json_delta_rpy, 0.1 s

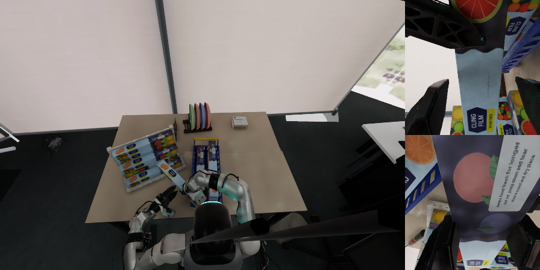R 247 104 165, 26 23 -94, -69 72 -1, 37. L 249 159 156, 69 -72 -2, -1 2 -100, 62. Camera -87 48 1020, 62 -3 -79, -3 -100 2

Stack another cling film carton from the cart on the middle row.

{"right": {"position": {"x": 0.5, "y": -0.1, "z": -0.3}, "grip": 0.32}, "left": {"position": {"x": 1.8, "y": -2.5, "z": -0.2}}}
